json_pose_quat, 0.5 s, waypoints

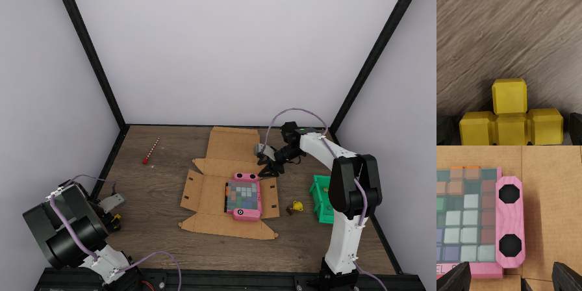R 395 -127 101, 3 62 -78, 100 -7 -2, 55. L 200 445 15, 18 -15 -97, -62 -79 1, 79. Camera -130 48 804, 68 0 -73, 2 -100 1
{"right": {"position": [0.395, -0.127, 0.101], "rotation": [0.231, -0.692, -0.642, -0.233], "gripper": 0.055}, "left": {"position": [0.200, 0.445, 0.015], "rotation": [0.045, 0.939, -0.324, 0.109], "gripper": 0.079}}

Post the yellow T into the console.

{"right": {"position": [0.395, -0.128, 0.101], "rotation": [0.230, -0.693, -0.642, -0.233], "gripper": 0.056}, "left": {"position": [0.198, 0.443, 0.017], "rotation": [0.045, 0.938, -0.324, 0.111], "gripper": 0.057}}
